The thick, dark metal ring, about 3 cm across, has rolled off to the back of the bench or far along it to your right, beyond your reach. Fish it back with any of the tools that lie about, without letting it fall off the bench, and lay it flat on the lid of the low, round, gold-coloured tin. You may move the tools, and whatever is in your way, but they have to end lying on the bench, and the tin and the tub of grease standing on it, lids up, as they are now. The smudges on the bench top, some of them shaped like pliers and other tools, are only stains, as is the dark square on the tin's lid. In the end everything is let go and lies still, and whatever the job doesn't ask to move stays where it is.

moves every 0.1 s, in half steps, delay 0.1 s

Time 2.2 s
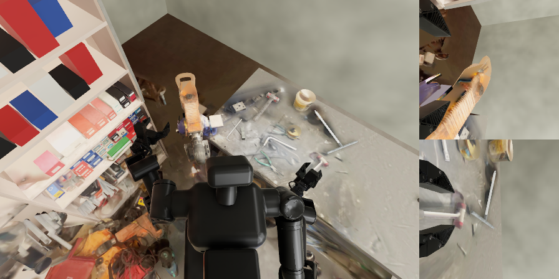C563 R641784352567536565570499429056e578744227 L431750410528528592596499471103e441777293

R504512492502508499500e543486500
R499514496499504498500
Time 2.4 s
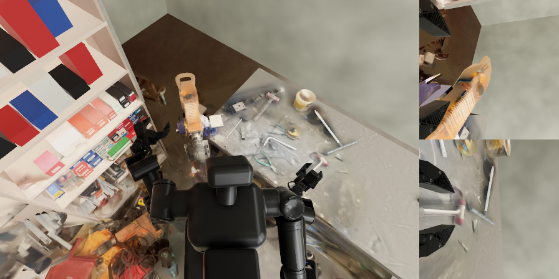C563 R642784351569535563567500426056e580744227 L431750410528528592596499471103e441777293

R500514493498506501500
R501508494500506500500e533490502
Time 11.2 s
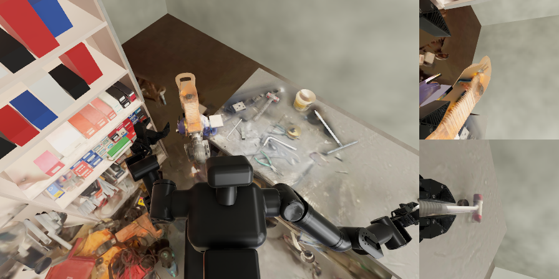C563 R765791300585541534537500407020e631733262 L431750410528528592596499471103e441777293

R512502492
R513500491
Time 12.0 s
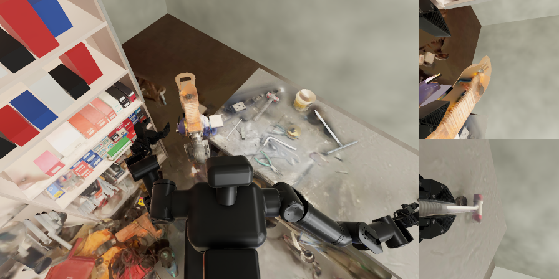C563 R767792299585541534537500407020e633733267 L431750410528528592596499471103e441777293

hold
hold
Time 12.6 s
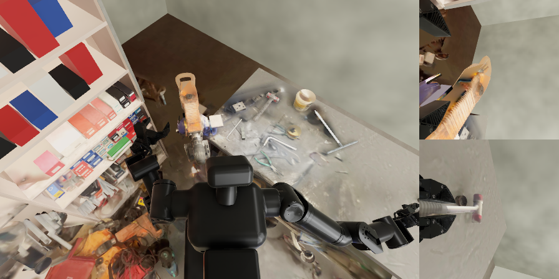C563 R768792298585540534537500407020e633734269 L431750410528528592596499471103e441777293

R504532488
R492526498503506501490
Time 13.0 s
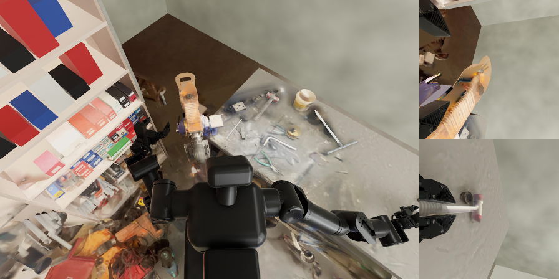C563 R767797297586540533535500407020e633736274 L431750410528528592596499471103e441777293

R440502492
R432502492498500501490
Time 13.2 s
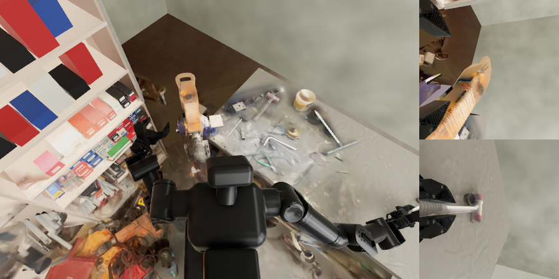C563 R762798297586540533535500406020e629737263 L431750410528528592596499471103e441777293

R426502494498502501490
R425500495
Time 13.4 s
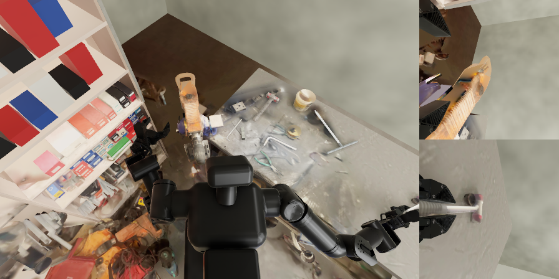C563 R755798297586540532535500406020e625736253 L431750410528528592596499471103e441777293

R451500494
R452500493500502500490
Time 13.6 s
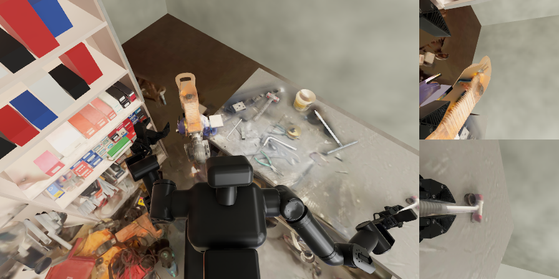C563 R749798297586540532535500406020e621736247 L431750410528528592596499471103e441777293

R440500492
R439500495500502500490
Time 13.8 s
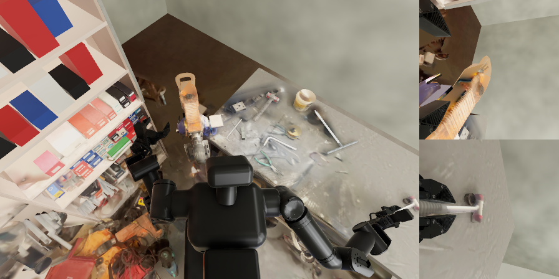C563 R744798296586540531534500406020e617736243 L431750410528528592596499471103e441777293

R451500494
R486500486
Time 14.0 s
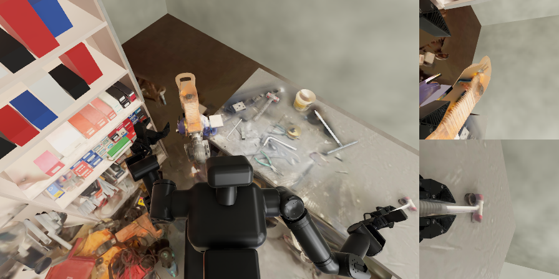C563 R738798296586540530533500406020e614735239 L431750410528528592596499471103e441777293

R512500475
R523500470499504498490
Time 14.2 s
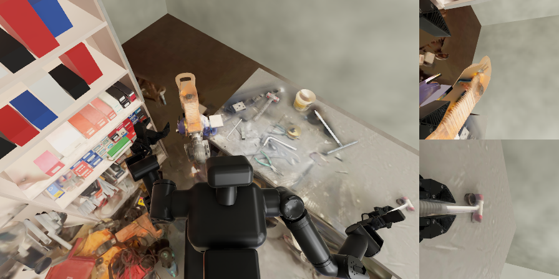C563 R737798295586540531533500406020e613735238 L431750410528528592596499471103e441777293

R520500475
R516498485
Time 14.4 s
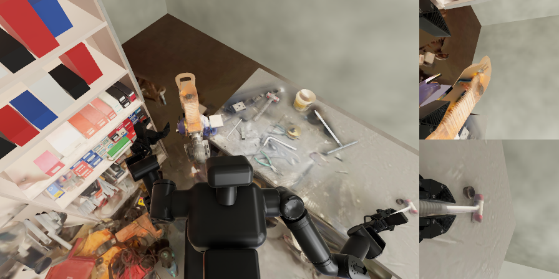C563 R739798292587540529532500405020e613735239 L431750410528528592596499471103e441777293

R514498486
R512498485
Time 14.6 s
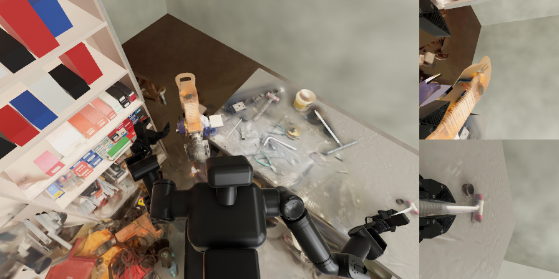C563 R741798291587540529532500405020e614735239 L431750410528528592596499471103e441777293

R511498488
R509498489
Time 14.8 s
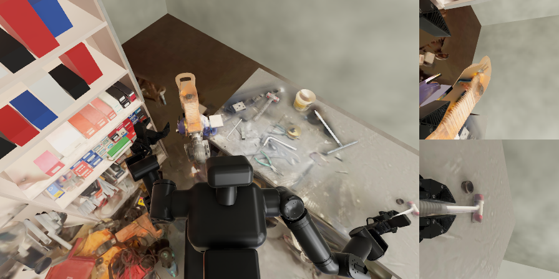C563 R742798290587540529532500405020e614735239 L431750410528528592596499471103e441777293

R509498489
R509498489
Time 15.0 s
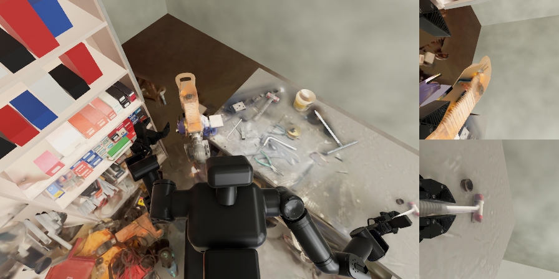C563 R742798289587540529532500405020e615735240 L431750410528528592596499471103e441777293

R508498490
R504498495e497510502
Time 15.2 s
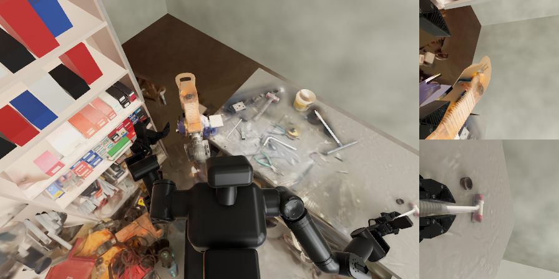C563 R743798289587540529532500405020e615736240 L431750410528528592596499471103e441777293

R502498496e494510502
R502498496
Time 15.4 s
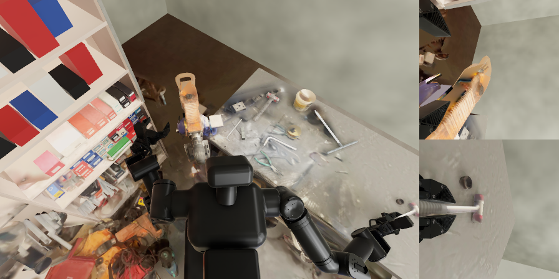C563 R743798288587540529532499405020e615736240 L431750410528528592596499471103e441777293

R501498497
R499498496
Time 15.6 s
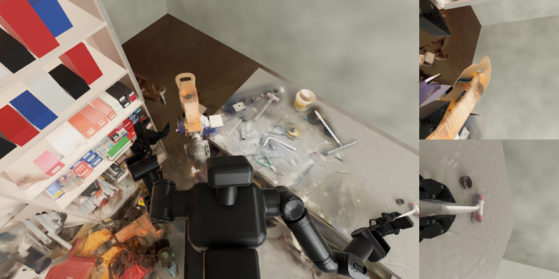C563 R744798289587540529532500405020e615737240 L431750410528528592596499471103e441777293

R499500496
R500500500
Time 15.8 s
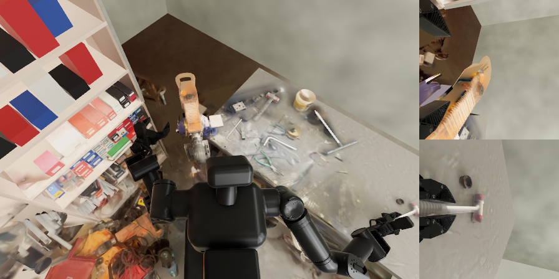C563 R744798288587540529532500405020e614737240 L431750410528528592596499471103e441777293

hold
hold
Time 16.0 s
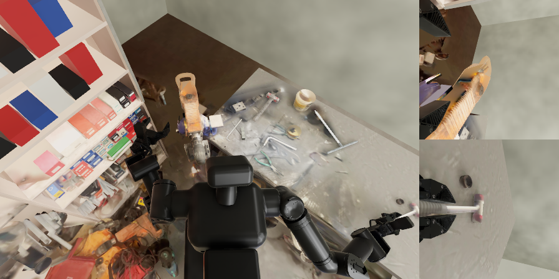C563 R744798288587540529532500405020e614737240 L431750410528528592596499471103e441777293

R500500500502500499529
R500500500502500499529
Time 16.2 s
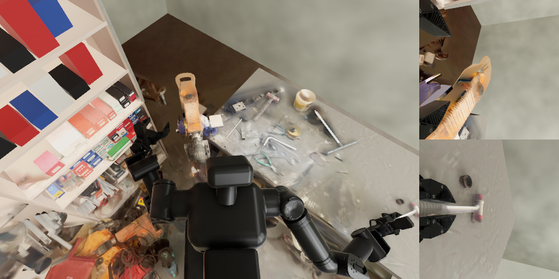C563 R744798288587539529532500405021e614737240 L431750410528528592596499471103e441777293

R499504498500500500525
R496510498499500503510
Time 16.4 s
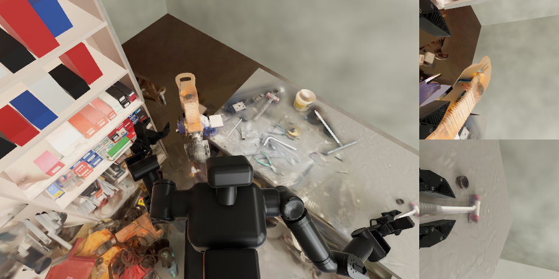C563 R744797289588538529532500405042e614737240 L431750410528528592596499471103e441777293

R496508498
R498504497
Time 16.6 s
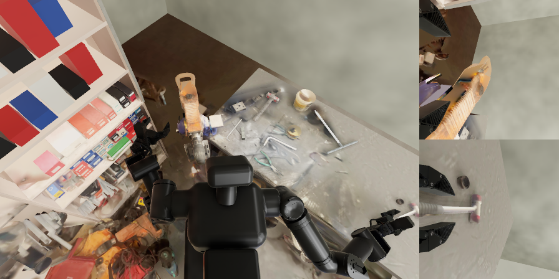C563 R744797288587539529532500405047e614737240 L431750410528528592596499471103e441777293

R499504498
hold
R506466513495502511508
R513426527493502522508
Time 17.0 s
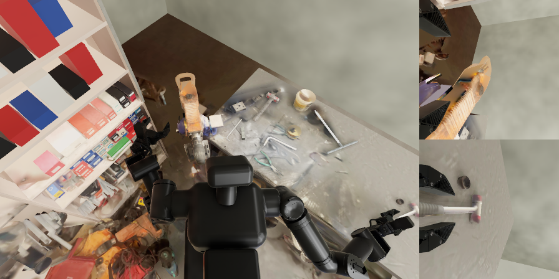C563 R743798288586542528531501405049e615735240 L431750410528528592596499471103e441777293

R532424560492498520507
R535464563492500520500
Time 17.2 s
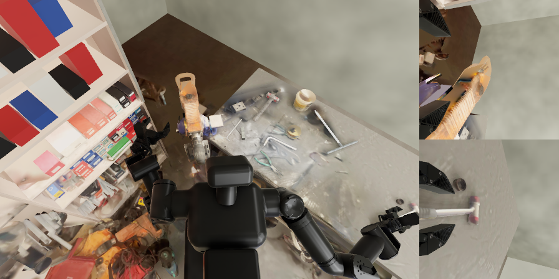C563 R745791292583550526530501405054e619729240 L431750410528528592596499471103e441777293

R530488557492502520500
R523490531495502511500
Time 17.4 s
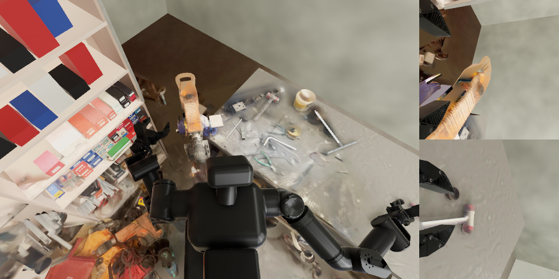C563 R748790298578557525530501404056e625725245 L431750410528528592596499471103e441777293

R518492527496500508500
R515500523496502512500
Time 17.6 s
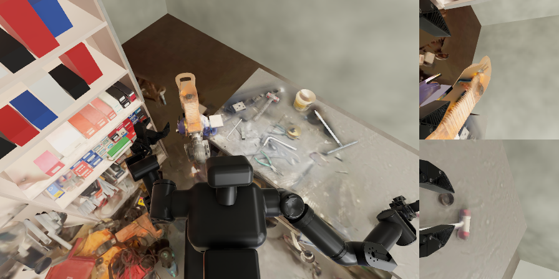C563 R750789301576561523529500404056e629722249 L431750410528528592596499471103e441777293

R518492531497502509500
R515492523497502507500
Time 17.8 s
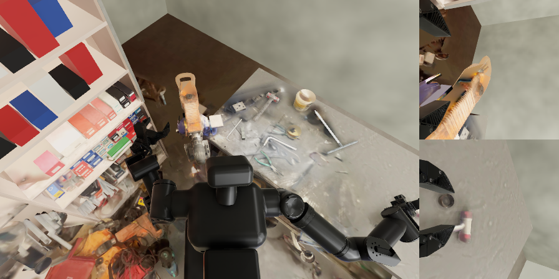C563 R751789304573565522529500404056e631721253 L431750410528528592596499471103e441777293

R512496518499500506500
R510496515499500506500
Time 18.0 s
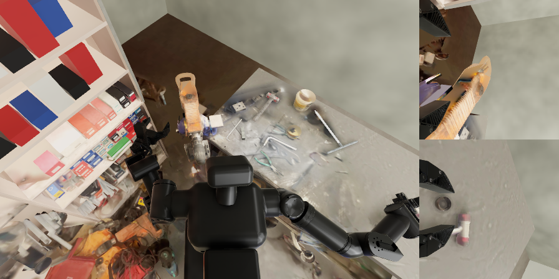C563 R752789306572567521528500404056e634720256 L431750410528528592596499471103e441777293

R506498513
R507498514499500503500
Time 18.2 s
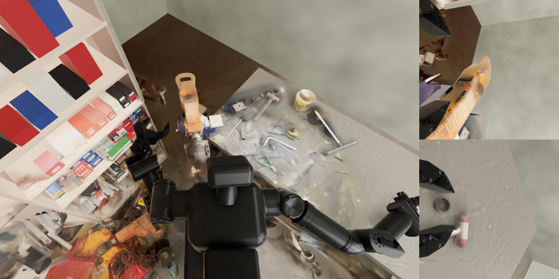C563 R753789307570568521528500404056e635719259 L431750410528528592596499471103e441777293

R506498513499500506500
R506498513
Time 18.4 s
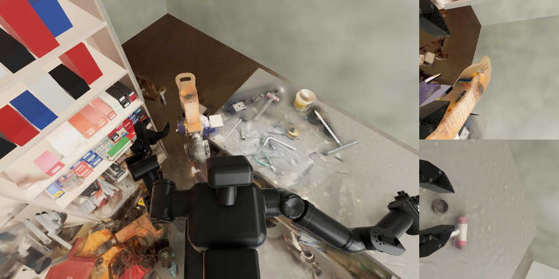C563 R754789308569569520528500404056e636718260 L431750410528528592596499471103e441777293

R505498511499500503500
R502500506
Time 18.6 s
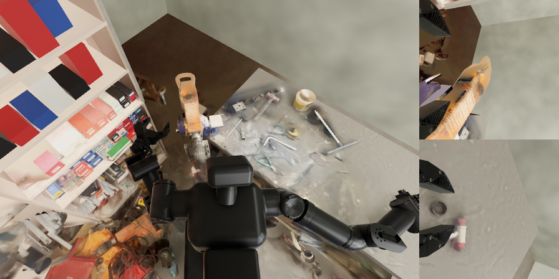C563 R754789309568570520528500404056e637718262 L431750410528528592596499471103e441777293

R501498504
hold
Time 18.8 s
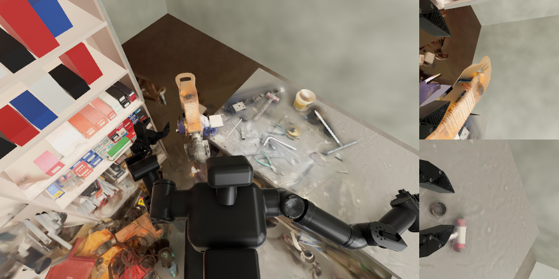C563 R754789309568571520528500404056e637717263 L431750410528528592596499471103e441777293

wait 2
R499530503
R501560504
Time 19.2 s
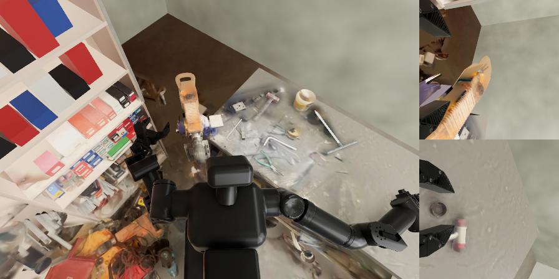C563 R754790310568570520528500404056e637718264 L431750410528528592596499471103e441777293

R500548500
R500532500
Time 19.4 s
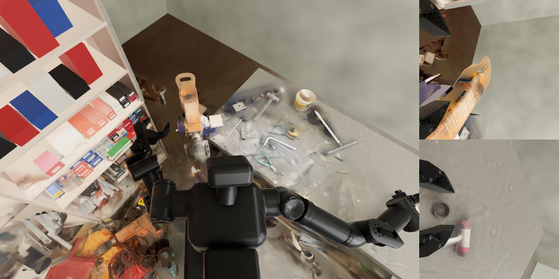C563 R754795310568571520528501404056e637720266 L431750410528528592596499471103e441777293

R501530502
R499522498498500501460
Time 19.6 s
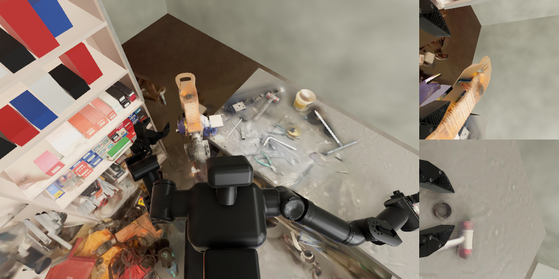C563 R755798310568571520528501404056e637721267 L431750410528528592596499471103e441777293

R500506500498500501460
R501498502499500498460
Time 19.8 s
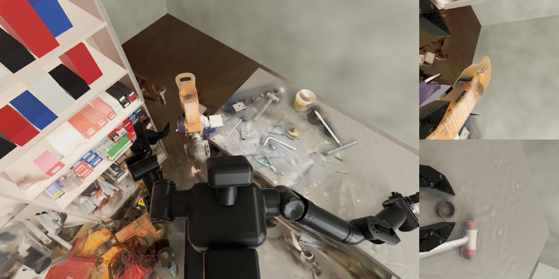C563 R754800310568571520528500404038e637722268 L431750410528528592596499471103e441777293

R500500500500500500472
R500502500500500500472
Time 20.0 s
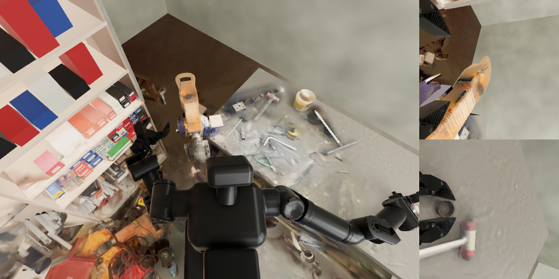C563 R754800310568571520528500404029e638722268 L431750410528528592596499471103e441777293

R502500499500500500472
R499452498
